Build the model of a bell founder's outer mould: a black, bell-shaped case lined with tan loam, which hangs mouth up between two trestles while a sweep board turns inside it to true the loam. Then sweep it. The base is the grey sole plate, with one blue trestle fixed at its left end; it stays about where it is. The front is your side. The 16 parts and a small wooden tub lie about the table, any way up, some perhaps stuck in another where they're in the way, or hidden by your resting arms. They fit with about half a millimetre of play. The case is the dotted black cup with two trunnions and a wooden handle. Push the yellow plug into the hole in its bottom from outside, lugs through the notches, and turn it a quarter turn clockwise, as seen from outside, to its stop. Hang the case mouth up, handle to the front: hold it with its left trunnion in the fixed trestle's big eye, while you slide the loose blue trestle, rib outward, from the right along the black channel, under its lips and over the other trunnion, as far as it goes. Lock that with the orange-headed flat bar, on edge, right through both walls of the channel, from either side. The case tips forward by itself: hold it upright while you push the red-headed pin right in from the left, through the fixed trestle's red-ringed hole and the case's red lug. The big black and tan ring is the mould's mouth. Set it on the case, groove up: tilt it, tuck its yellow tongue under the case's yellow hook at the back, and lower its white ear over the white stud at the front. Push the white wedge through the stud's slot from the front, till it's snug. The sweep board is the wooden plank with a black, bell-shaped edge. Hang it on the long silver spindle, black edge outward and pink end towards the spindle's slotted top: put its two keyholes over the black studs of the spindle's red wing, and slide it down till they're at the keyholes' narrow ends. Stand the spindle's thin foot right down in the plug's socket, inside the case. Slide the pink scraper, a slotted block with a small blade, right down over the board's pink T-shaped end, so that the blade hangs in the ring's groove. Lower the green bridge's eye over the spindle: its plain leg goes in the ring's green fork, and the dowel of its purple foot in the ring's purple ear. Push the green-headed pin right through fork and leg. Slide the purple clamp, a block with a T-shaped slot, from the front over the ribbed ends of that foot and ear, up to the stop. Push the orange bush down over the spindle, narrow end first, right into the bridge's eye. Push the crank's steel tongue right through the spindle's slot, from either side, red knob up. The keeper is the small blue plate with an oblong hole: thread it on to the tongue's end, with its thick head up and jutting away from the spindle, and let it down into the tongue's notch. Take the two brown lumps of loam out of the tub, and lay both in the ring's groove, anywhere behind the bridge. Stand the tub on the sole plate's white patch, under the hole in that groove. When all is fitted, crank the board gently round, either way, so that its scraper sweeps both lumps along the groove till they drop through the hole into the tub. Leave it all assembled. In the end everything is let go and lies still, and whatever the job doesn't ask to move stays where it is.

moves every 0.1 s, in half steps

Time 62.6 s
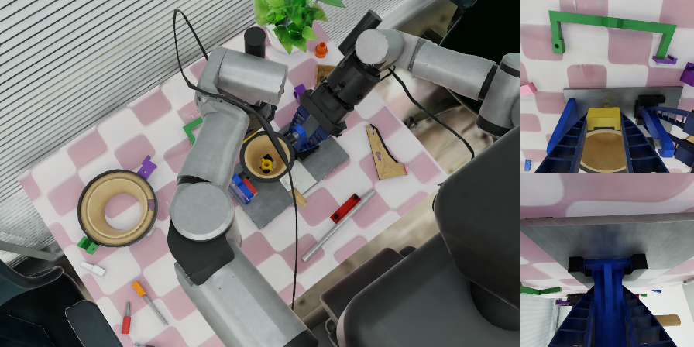C576 R516773337447572455564499423032e603697334 L490754335499600501577500564038e480668274

R491502489
R487500488
R485500487
R500500500
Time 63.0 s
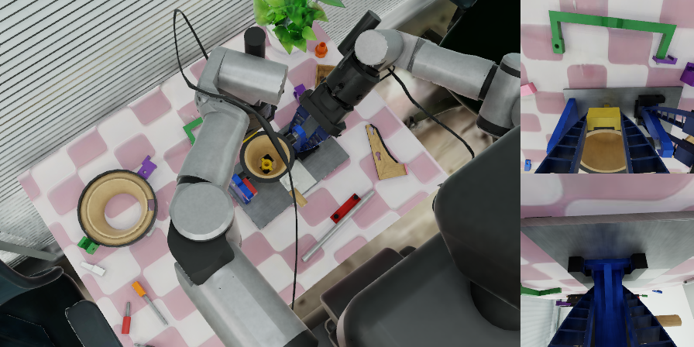C576 R516774337447572455563499423032e603697334 L490754335499600500577500564038e480668274

R500500500500500500490
hold
hold
hold
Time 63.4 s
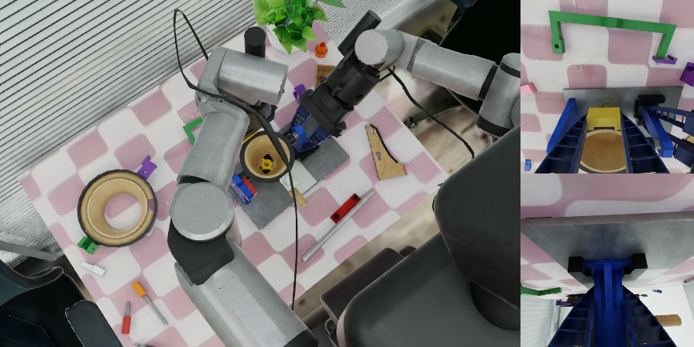C576 R516774337447572455563498423032e603697334 L490754335499600501577500564038e480668274

hold
R500500500
R503500503
R504500504
R504500504
R504500504
R503500503
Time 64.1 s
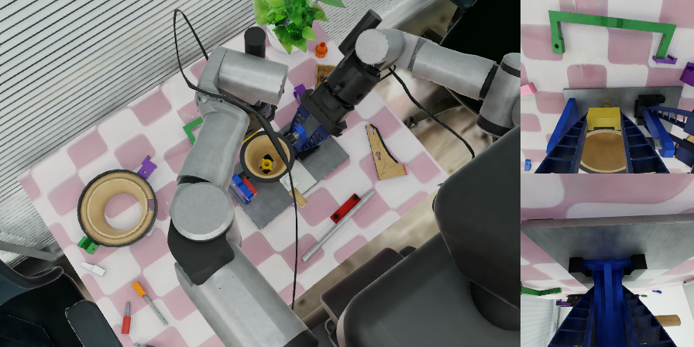C576 R516774337447572455563498423032e604697334 L490754335499600500577500564038e480668274

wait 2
R501500499499500501490
R500498497499500504490
R495498493
R492498490
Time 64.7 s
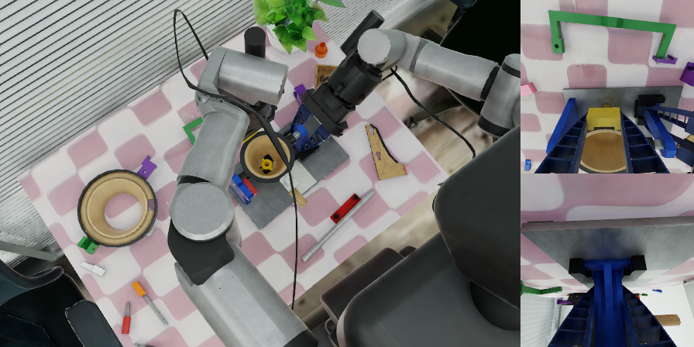C576 R516773337446571455563499422032e604697334 L490754335499600500577500564038e480668274

R489498488
R485498487
R485498487
R488498486
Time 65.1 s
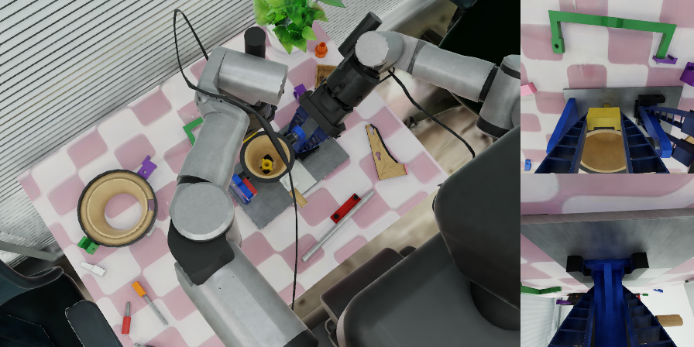C576 R515774336446571455563499422032e604698334 L490754335499600500577500564038e480668274

R489498488
R488498486
R489498488
R491498489
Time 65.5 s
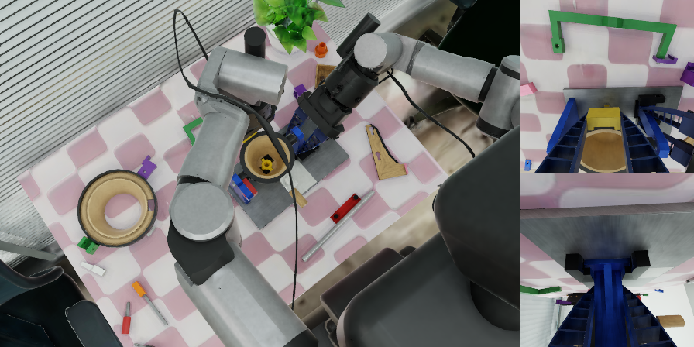C576 R514774335446571455563499422032e604698334 L490754335499600500577500564038e480668274

R492498490
R492498490
R494498492
R495498493
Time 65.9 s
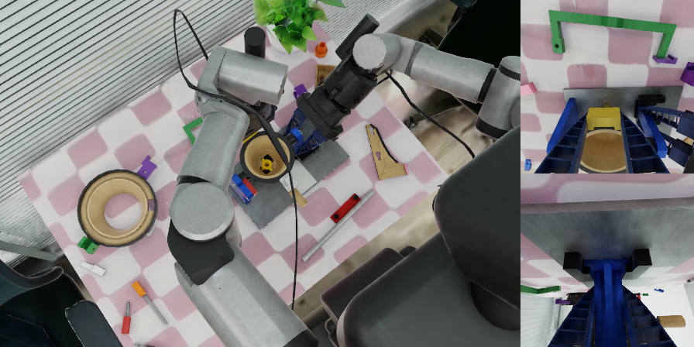C576 R514774335446571455563499422032e603698334 L490754335499600500577500564038e480668274

R497500494
R498500496
R498498496
R498498496500498500514
R498500496500498500509
R498500496500498500507
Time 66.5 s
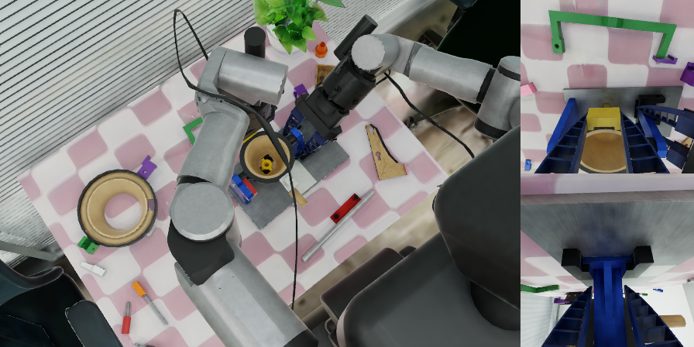C576 R513773334446571455564500423041e603698334 L490754335499600500577500564038e480668274

hold
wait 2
R507494507
R513486512
R522470523
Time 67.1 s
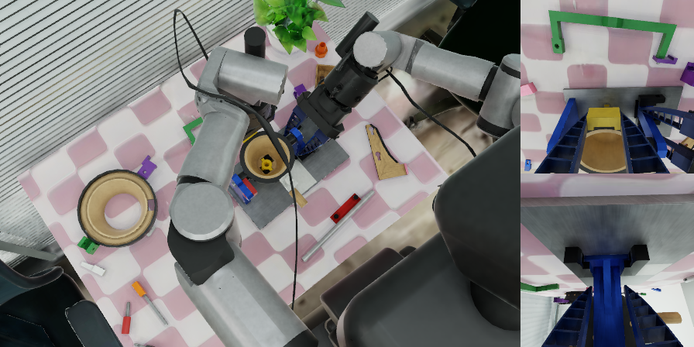C576 R515771335447571455564499423041e604697334 L490754335499600500577500564038e480668274

R530460527
R521474519
R507492507
hold
